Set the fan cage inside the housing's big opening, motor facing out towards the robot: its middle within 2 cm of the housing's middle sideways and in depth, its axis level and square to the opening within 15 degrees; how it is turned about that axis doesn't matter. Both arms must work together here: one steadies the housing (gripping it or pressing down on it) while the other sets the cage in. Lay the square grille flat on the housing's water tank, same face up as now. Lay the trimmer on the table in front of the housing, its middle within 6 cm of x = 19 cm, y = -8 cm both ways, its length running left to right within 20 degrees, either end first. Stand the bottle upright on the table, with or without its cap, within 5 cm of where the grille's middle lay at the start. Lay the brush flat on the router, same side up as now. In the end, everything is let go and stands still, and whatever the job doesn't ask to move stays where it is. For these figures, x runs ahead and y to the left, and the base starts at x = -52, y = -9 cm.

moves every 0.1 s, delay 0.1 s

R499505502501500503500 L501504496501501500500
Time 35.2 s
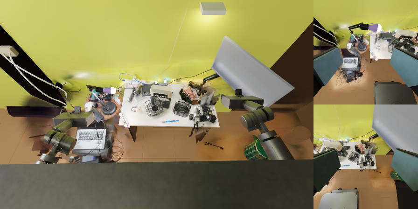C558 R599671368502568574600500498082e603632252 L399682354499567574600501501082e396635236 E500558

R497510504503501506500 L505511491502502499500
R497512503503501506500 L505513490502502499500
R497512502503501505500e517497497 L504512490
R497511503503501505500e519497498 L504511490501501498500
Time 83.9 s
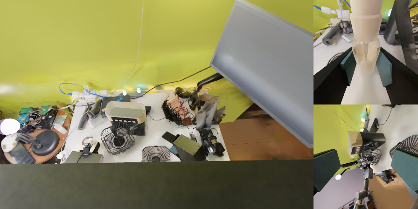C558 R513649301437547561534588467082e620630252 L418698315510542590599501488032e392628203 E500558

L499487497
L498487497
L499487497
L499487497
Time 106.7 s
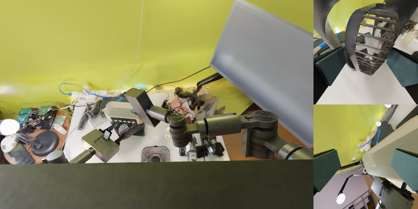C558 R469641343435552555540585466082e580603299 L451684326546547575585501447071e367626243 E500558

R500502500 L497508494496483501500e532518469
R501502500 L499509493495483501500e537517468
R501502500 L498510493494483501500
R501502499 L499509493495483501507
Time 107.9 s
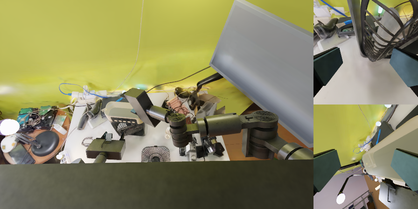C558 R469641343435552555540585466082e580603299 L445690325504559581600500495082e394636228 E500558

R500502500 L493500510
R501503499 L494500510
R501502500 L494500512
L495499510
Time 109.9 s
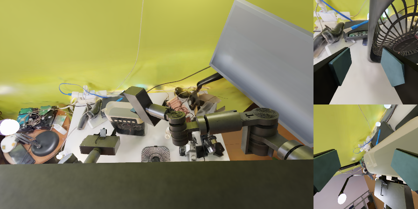C558 R469639343436554555541584465082e580601301 L439686328504558581600500496049e388635230 E500558

R500486500e500500500 L500488496
R499489499 L500491497
R499495500 L500496499
hold
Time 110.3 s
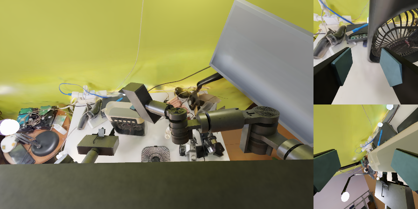C558 R469634343436554555541584465082e579600301 L439682327504558581600500496047e387635229 E500558

hold
hold
L497505501500501500500e494499503
L489515503499505500500e478494513
L474526507496508501500e459487525
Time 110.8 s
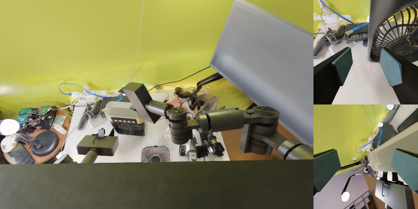C558 R469633343436554555541584465082e579600301 L438684327506559581600499493046e384633231 E500558

L454533512494507502500e447477534
L432531518494504502500e441467538
L417522522493500502500e443459536
L410510524494497503500e451456530
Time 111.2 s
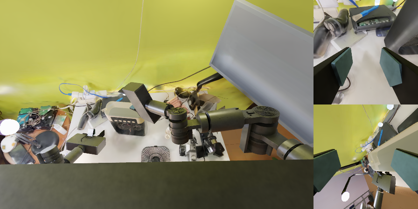C558 R469633343436554555541584465082e579600301 L417697331512567573599498485046e363623243 E500558

L423498523497495502500e463462522
L449495515498496502500e478475513
L480497506e492490505
L496499502
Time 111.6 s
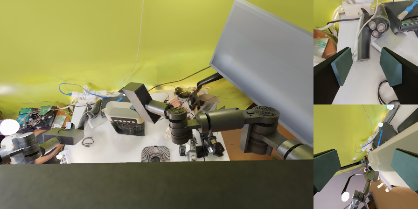C558 R469633343436554555541584465082e579600301 L390697338507570571600500490046e348610252 E500558

hold
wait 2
R502501498501499501500e504503499
R505504490502497502500e512507498
R510509478503495503500e521511497
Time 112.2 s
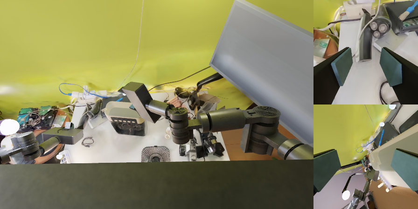C558 R469633342434552555540585467082e581601301 L389697339506571571600500490046e348609252 E500558

R515512466503493504500e530515495
R520514453502490505500e537517491
R523514440500488506500e542518488
R525511430497488508500e543516485
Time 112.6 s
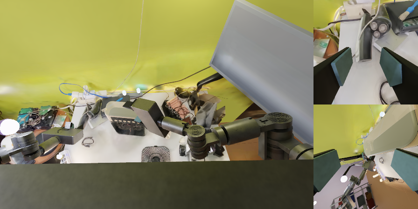C558 R476637325424544547537590476082e595607299 L389697339506571571600500490046e348609252 E500558

R527507427495488508500e543514482
R527501429494489508500e540512481
R525496438493491507500e534508483
R520495453494493505500e526505486
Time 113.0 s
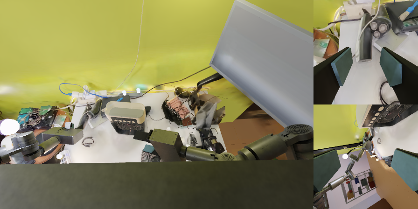C558 R487638294412536530530592476082e612613292 L389697339506571571600500490046e348609252 E500558

R512496473496496503500e515503492
R505499490e506501497
hold
hold
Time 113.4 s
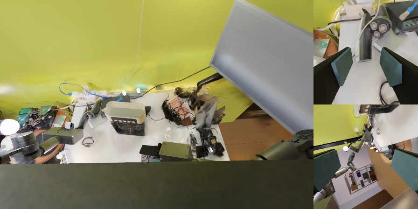C558 R492636284409534523528592473082e618614289 L389697339507571571600500490046e348609252 E500558

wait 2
R501507500499501499500e500502498
R502525500497504496500e496505496
R504547498494506492500e491508494
R509566494493508489500e487511492
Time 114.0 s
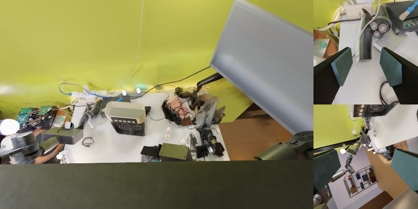C558 R493644284412539526531590468082e616615287 L389697339507571571600500490046e348609252 E500558

R516579492493511487500e483513490
R522586487494512485500e479515487
R528586485497513485500e477516484
R533579485501513487500e475517481
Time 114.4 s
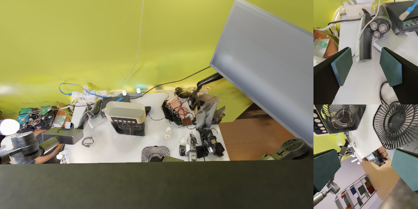C558 R500674281425557534540580455082e610620283 L389697339507571571600500490046e348609252 E500558

R534567485505511490500e475516479
R531552487508510494500e475515477
R526538490510508498500e475514476
R517523492512505502500e476511476
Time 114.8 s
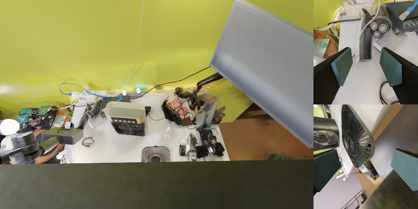C558 R516706276443563554542578453082e598628273 L389697339507571571600500490046e348609252 E500558

R509509493513503505500e478510476
R502499493512500508500e481508478
R497492494511499509500e484506481
R495489495509499509500e487504484
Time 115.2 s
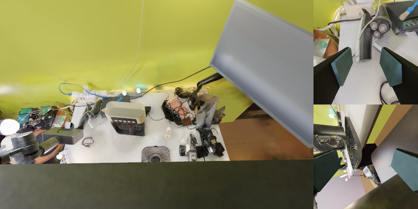C558 R520709274441546566532589467082e590632263 L389697339506571571600500490046e348609252 E500558

R493490494506498508500e490503488
R495494496504498504500e494501494
R499498499e498500498
hold
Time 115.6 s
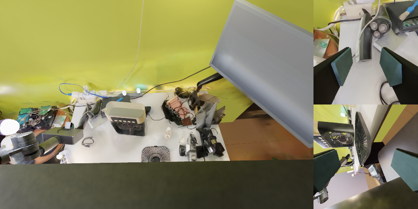C558 R518705272436535568524594475082e586633259 L389697339506571571600500490046e348609252 E500558

hold
hold
hold
R496502503500500500463
R492505507500500500463
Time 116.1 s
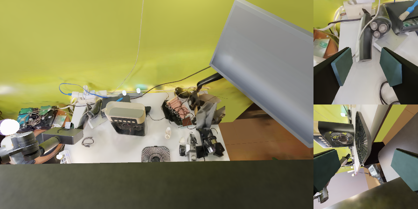C558 R518705273435534568524594476074e586633258 L389697339506571571600500490046e348609252 E500558

R491505509500500501479
R491505509500500500495
R491506508
R492504507
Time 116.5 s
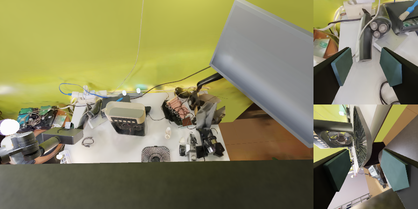C558 R514708276435534568524594475047e583633258 L389697339506571571600500490046e348609252 E500558

R492503507
R492504509
R491504509
R494503507
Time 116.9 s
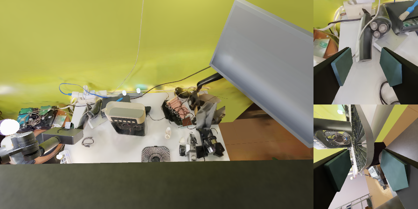C558 R510710280435534568524594475047e580632257 L389697339506571571600500490046e348609252 E500558

R498501502500500501460
R499500500500500501460
R499500500500500500470
R500500500500500499486
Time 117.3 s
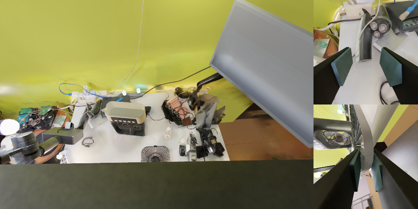C558 R509710281435534568523594475015e579632256 L389697339506571571600500490046e348609252 E500558

R501501500500500499486
R500501500500500500486
R500494500502500502490
R500487500503500503490
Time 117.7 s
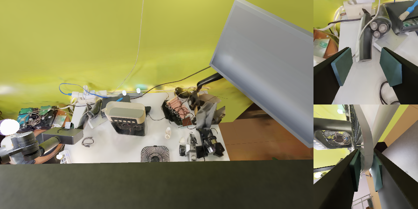C558 R509709281435533569522595476014e579632256 L389697339506571571600500490046e348609252 E500558

R500487499503500503487
R500487500504500503489
R500487500504500503490
R501487500504500504491
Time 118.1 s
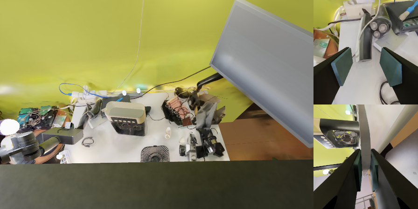C558 R508703281433525570517597482009e580632256 L389697339506571571600500490046e348609252 E500558

R501487500504500504492
R500487500503500503493
R500487500503500503493
R500487501504500504493
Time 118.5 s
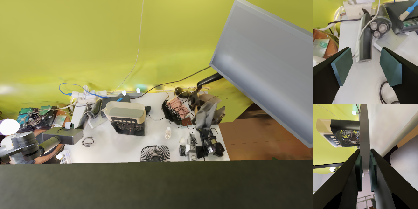C558 R509698280432519571512598486008e580632256 L389697339506571571600500490046e348609252 E500558

R500493500502500502493
hold
hold
hold
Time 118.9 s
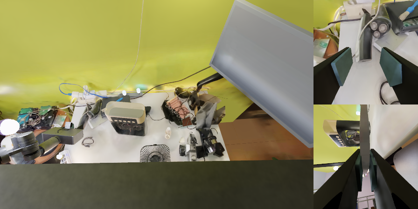C558 R509695280432515571510599489008e580632256 L389697339506571571600500490046e348609252 E500558

hold
R495496504501499501493e499499503
R483485511503496502493e499496515
R469469519505491504493e498490531
R459453524508488506493e498484542
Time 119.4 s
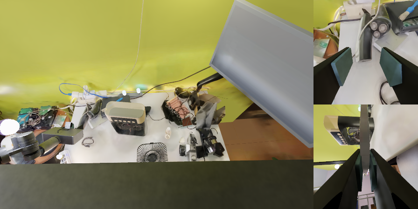C558 R504691282427511568508599492008e580631261 L389697339506571571600500490046e348609252 E500558

R455439524511487507493e498480545
R456428519513486508493e499476546
R462427512513486509493e499475541
R472438506511489508493e499479531
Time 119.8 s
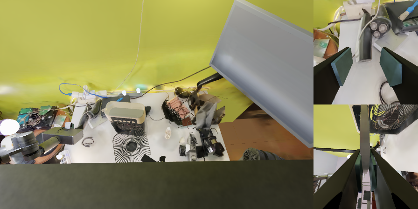C558 R484663290414492551497599510008e579623278 L389697339506571571600500490046e348609252 E500558

R485461503508494505493e499486518
R495485501503497502493e500494507
R499498500
hold
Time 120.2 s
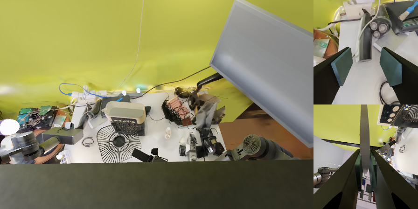C558 R478649291411482542489598518008e579617286 L389697339506571571600500490046e348609252 E500558

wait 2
R496499522497505497493e502495506
R491494569490513493493e506484520
R491484593484516493493e510475528
R495481570487512497493e508480522
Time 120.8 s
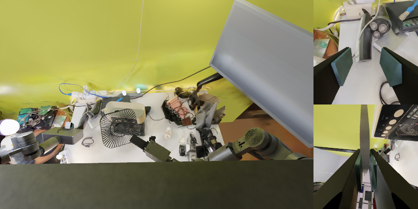C558 R476649305415491551496599511008e580614290 L389697339506571571600500490046e348609252 E500558

R498490527495504500493e503491509
R499498504
hold
hold
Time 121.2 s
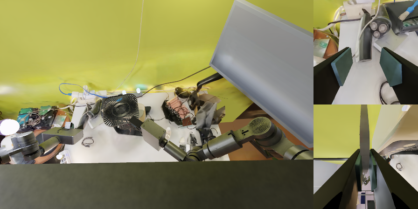C558 R474644323420500560500600500008e582609296 L389697339506571571600500490046e348609252 E500558

hold
R500506500
R500512500
R500514500
R500510500
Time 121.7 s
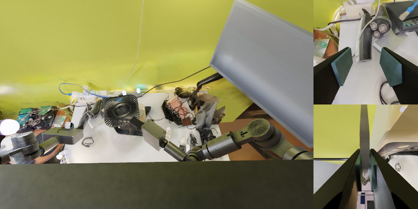C558 R475647324420500561500600500008e581610295 L389697339506571571600500490046e348609252 E500558

R500506499
R500504499
R500504500
R500503500500500500533
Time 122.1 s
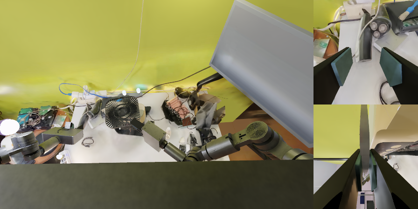C558 R475650324420500561500600500008e580611293 L389697339506571571600500490046e348609252 E500558

R500501500500500500533
R499500500499500500521
hold
hold
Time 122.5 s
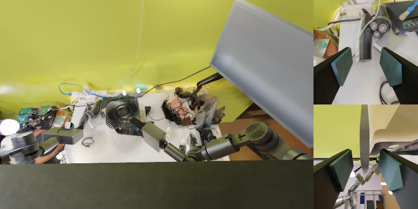C558 R475651323420500560500600500040e580611293 L389697339506571571600500490046e348609252 E500558

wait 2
R505500496
R510500492
R511501492
R511501492
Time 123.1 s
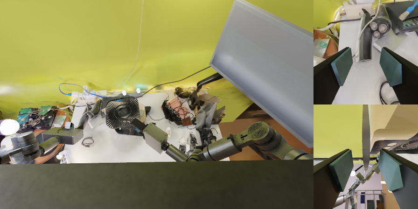C558 R477650321420500560500600500040e582612293 L389697339506571571600500490046e348609252 E500558

R511501492e513506497
R510501492e512506497
R510501494
R509501494
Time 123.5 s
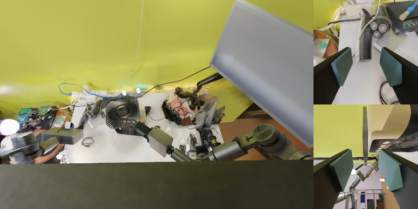C558 R481650318420500560500600500040e586613293 L389697339506571571600500490046e348609252 E500558

R505501496
R505497496500500500530
R508492495500500500530
R508491494500500500515
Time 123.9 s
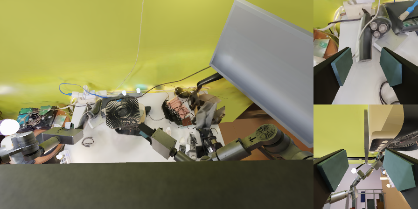C558 R484650315420500560500600499063e590614293 L389697339506571571600500490046e348609252 E500558

R508492494
R508492493
R509492493
R507494496
